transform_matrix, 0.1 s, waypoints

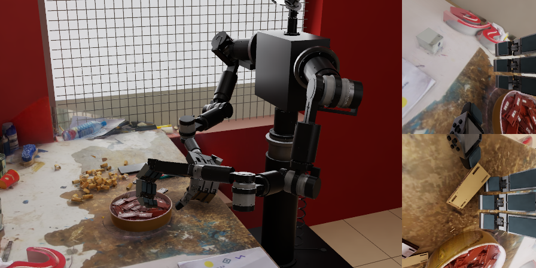R 366 148 25, 26 -10 -96, -64 -76 -9, 24, tips -112 -67 130, -103 -103 126, -73 -114 126, -49 -132 119. L 580 375 150, 25 32 -92, 96 -21 19, 58, tips -112 60 135, -120 128 137, -94 145 136, -70 163 128. Camera 938 1678 887, -32 -88 -34, -94 34 0
right matrix: 0.726 -0.638 0.255 0.366 -0.637 -0.764 -0.099 0.148 0.258 -0.091 -0.962 0.025; gripper: 0.024; thumb: -0.112 -0.067 0.130; index: -0.103 -0.103 0.126; middle: -0.073 -0.114 0.126; ring: -0.049 -0.132 0.119
left matrix: 0.133 0.960 0.246 0.580 0.925 -0.209 0.316 0.375 0.355 0.185 -0.917 0.150; gripper: 0.058; thumb: -0.112 0.060 0.135; index: -0.120 0.128 0.137; middle: -0.094 0.145 0.136; ring: -0.070 0.163 0.128

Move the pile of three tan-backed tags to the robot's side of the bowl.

right matrix: 0.728 -0.639 0.247 0.363 -0.637 -0.764 -0.099 0.150 0.252 -0.085 -0.964 0.017; gripper: 0.023; index: -0.103 -0.104 0.126; middle: -0.072 -0.114 0.125; ring: -0.049 -0.131 0.119
left matrix: 0.138 0.961 0.241 0.581 0.926 -0.211 0.313 0.375 0.352 0.180 -0.919 0.150; gripper: 0.057; thumb: -0.112 0.061 0.134
